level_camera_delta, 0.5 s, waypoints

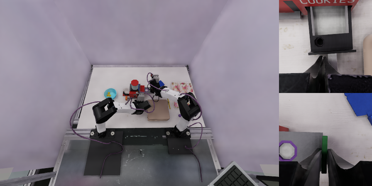R 138 858 555, 3 67 75, 100 -3 -2, 8. L 3 914 415, -1 65 76, 100 4 -3, 0. Camera 945, 1 86 51, 100 -1 0

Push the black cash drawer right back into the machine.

R495499506503501502492 L504494502501500497500
